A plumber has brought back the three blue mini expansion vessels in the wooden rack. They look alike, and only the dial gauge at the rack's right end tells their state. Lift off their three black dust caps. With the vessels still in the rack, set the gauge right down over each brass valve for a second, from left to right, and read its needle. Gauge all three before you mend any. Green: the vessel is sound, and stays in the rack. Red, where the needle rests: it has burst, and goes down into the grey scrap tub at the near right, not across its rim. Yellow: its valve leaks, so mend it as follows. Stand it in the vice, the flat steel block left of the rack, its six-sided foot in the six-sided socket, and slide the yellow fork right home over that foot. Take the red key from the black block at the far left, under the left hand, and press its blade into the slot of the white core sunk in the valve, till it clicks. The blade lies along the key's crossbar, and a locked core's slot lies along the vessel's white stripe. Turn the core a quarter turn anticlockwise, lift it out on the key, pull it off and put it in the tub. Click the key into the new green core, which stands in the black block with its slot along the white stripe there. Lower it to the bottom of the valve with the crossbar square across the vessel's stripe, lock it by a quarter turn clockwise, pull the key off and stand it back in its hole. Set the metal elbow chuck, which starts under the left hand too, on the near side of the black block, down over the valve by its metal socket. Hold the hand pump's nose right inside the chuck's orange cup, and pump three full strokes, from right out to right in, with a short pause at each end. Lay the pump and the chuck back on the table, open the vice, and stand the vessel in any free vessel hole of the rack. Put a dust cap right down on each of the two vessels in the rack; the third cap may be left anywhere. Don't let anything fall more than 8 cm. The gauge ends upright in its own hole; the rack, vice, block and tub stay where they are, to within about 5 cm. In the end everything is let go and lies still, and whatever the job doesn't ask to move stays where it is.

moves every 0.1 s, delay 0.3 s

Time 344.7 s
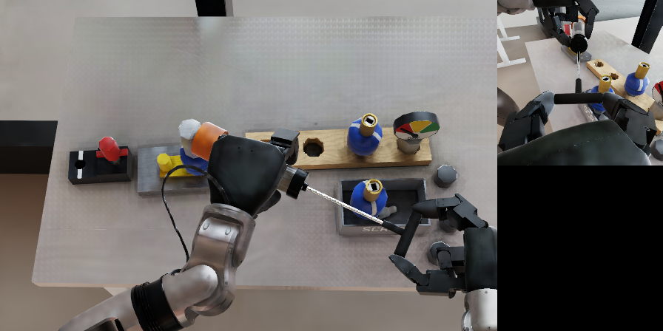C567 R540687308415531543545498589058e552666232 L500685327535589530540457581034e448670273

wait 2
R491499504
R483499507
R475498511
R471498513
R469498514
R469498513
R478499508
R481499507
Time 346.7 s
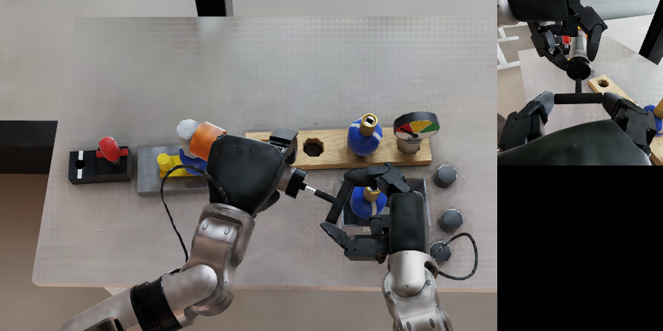C567 R519686319415532543545498590058e544673243 L500685328534589530540457581034e448670273

R495498502
R497498501
R497498501
R497498501
R497498501
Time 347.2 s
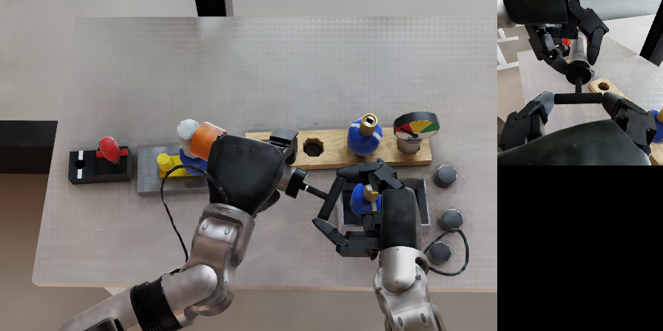C567 R517686320415532543545498589058e543673245 L500685327534589530540457581034e448670273

R498498501
R499499501
R499499500
hold
R508499496
R516500492
R524500488
R529501486 L498500502
R532501485 L498500502
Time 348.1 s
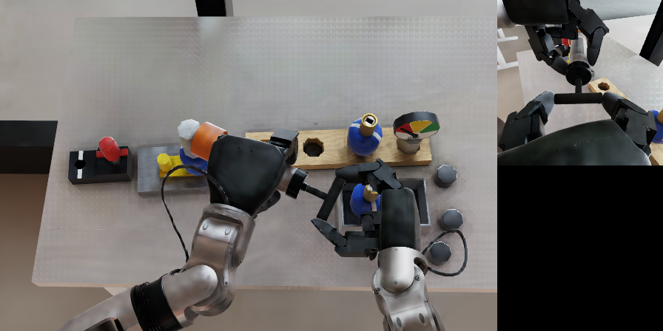C567 R518686319416532543545498589058e544673244 L500685327535589530541457581034e448670273

R532501485 L498500502
R523500490 L498499502
R520500491 L498499502
R519501492
R521502491
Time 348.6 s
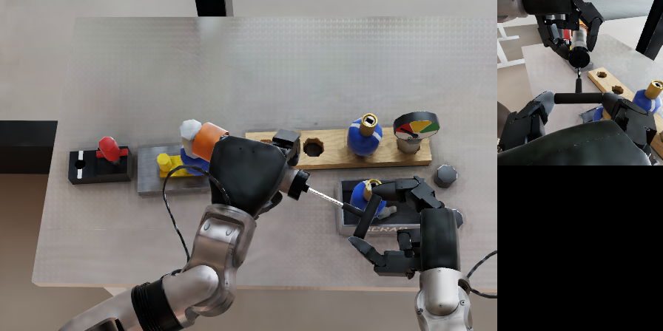C567 R529687313415531543545498589058e549670237 L501685327535589529541457581034e449670273

R517503492
R516503493
R514503494
R514503494
R514503494
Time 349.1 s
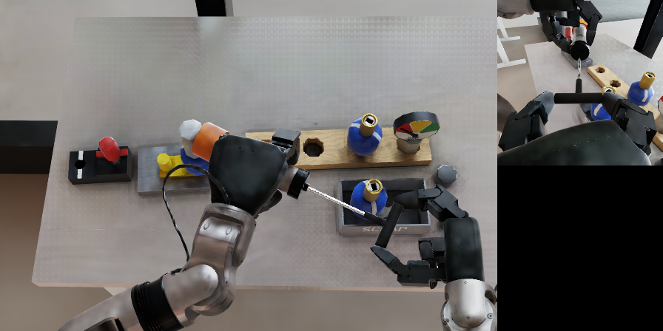C567 R535686310415530543544497590058e551668234 L500685327535589530541457581034e449670273

R514503494
R514503494
R511503495
R508503496
R507502497
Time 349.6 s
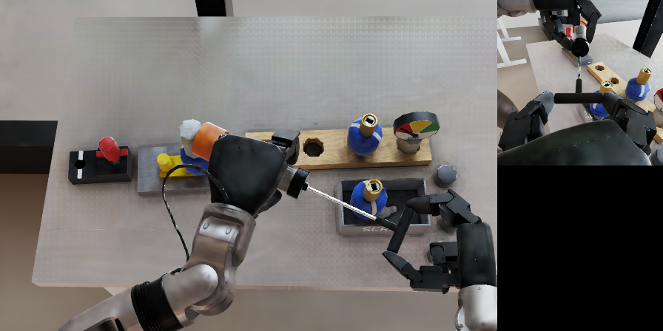C567 R538686309414529543544497590058e552667232 L500685327535589530541457581034e449670273

R507503497
R507503497
R506503497
R505503497
R504502498
R503502499
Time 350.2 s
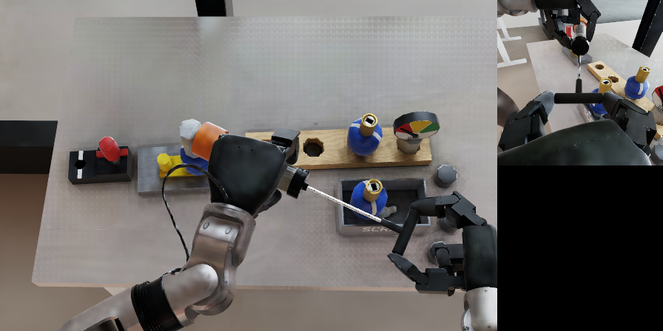C567 R540686308414530543544497590058e552666232 L500685327535589530541457581034e449670273

R501502500
R501501500
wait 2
R492500504
R484500508
R474499512
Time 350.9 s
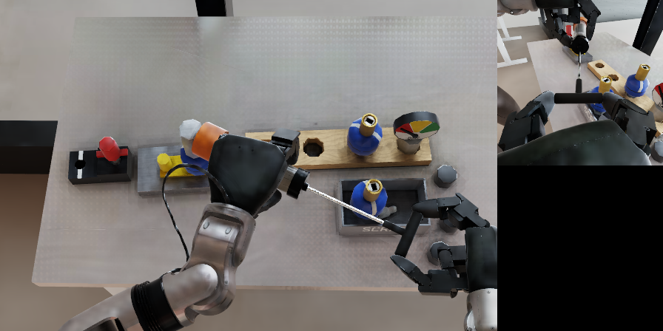C567 R540687308415530542544498590058e552666232 L500685327535589530541457581034e448670273

R468497515 L502500499
R465496516 L502500499
R466496515 L502500499
R476496510 L502500499
R478496508 L502500499
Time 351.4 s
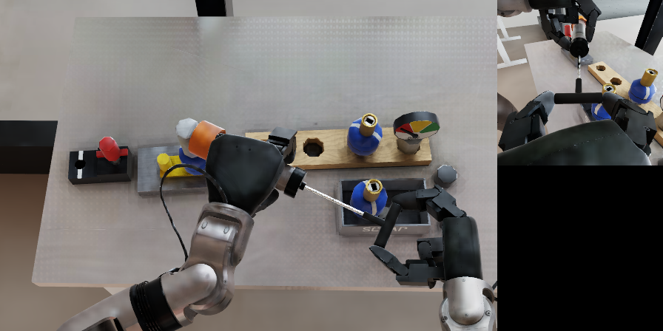C567 R533687312415531542544500590058e550668235 L499685328534589530540457581034e448670273

R479496508 L502500499
R477496509
R481496508
R484496506
R486497505
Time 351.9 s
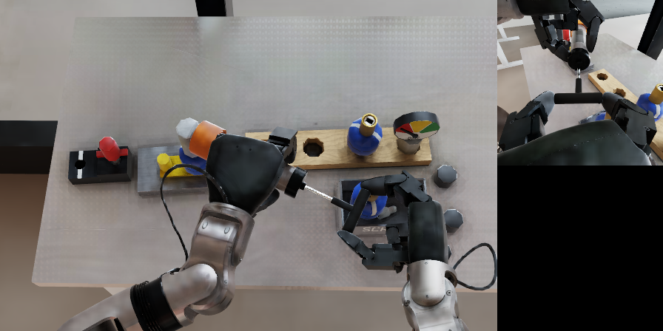C567 R524687316415532543545499589058e547671240 L500685328534589530540457581034e448670273

R486497505
R486497505
R486496505
R486496505
R489496503
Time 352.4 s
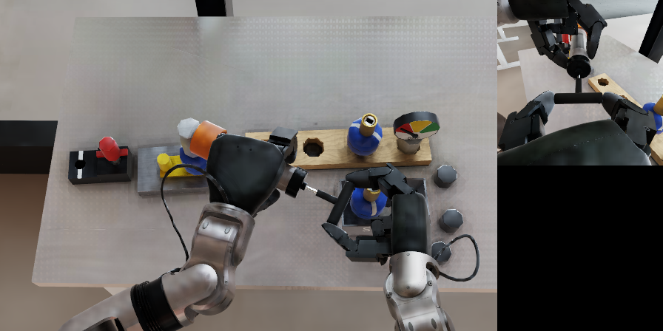C567 R520687318415532543545499589058e545673243 L500685328534589530540457581034e448670273

R491497502
R493496501
R493496502
R493496502
R493496502
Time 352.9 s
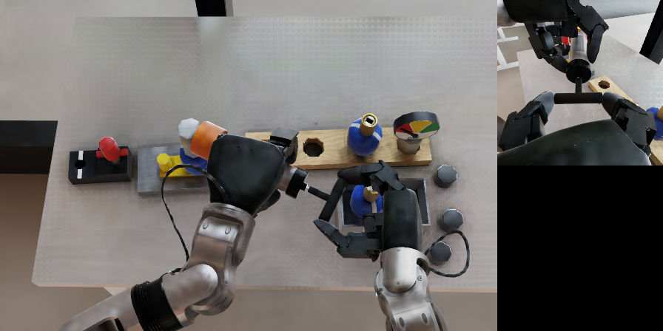C567 R518687319416532543545499589058e544673245 L500685328534589530540457581034e448670273

R495496501
R496496501
R497496501
R498497501
R498497500
R498497500
R499497500
R499498500
R499498500
R499498500
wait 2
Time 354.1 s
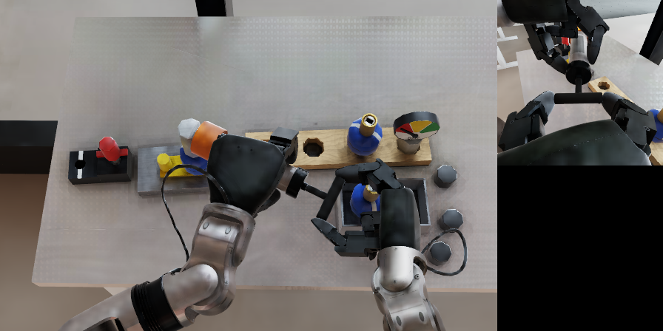C567 R517687320416532543545499589057e543673245 L500685328534589531540457581034e449670273

R508499496
R516500492
R524501487
R530503486 L497502501
R533503485 L497501501
R533504485 L497501501
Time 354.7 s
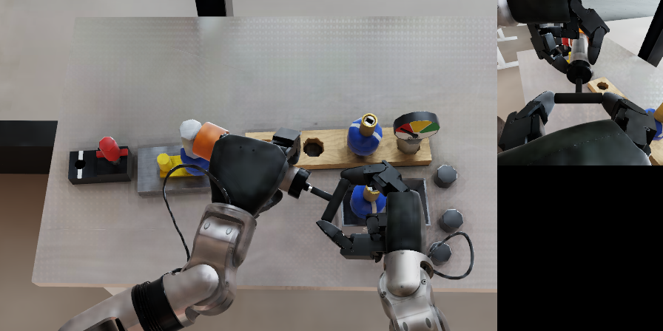C567 R520686318415531544545497589057e545673243 L501685327535589530541457580034e449670273

R524503490 L498501501
R522504491
R522505491497502500490
R524506491497502499490
R520506492497502499490
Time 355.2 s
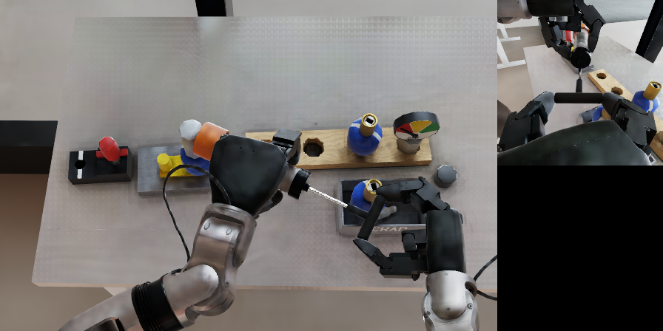C567 R530686313414529543544496590057e550669236 L501685327535589530541457580034e449670273

R518507493497502499490
R517507494497502499490
R517507494497502499490
R517507494497502498490
R517506494497502498490
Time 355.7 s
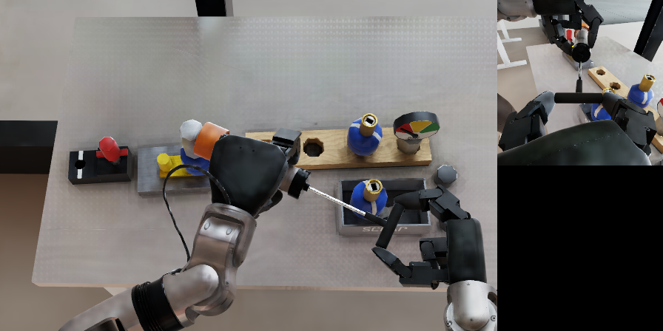C567 R535685310414528542543496590057e551667233 L501685327535589530541456580034e449670273

R517507494497502498490
R514506495496502498490
R511506496496503498490
R510506497496503498490
R509507497496503499490
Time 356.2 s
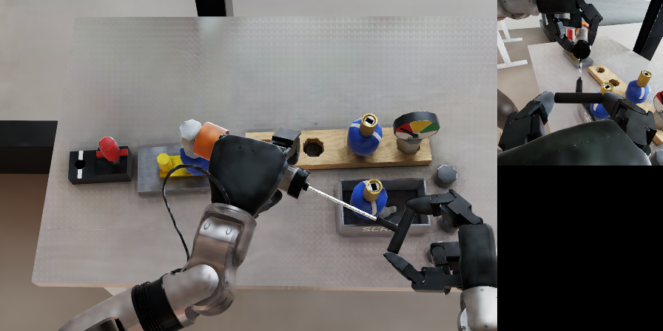C567 R538686308414528542543496590057e552666232 L500685327535589530541456580034e449670273

R509507497496502499490
R509507497497503499490
R508506498497503499490
R506505499498502499490
R505504499
